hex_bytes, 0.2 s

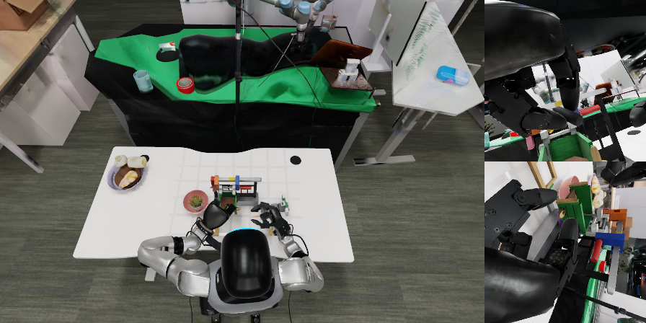R 37 993 419, -100 1 1, 0 -27 96, 28, tips -9 70 128, 0 108 126, -44 50 62. L -62 942 424, 30 68 67, -79 57 -23, 11, tips -14 -78 124, -12 -99 123, -52 -47 58. Camera 1138, -1 82 57, 100 1 0

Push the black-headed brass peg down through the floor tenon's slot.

81B8257CD6F98A8871C1880080080080080080080080080081B6CB84591B770818FFF800800800800800800800800800
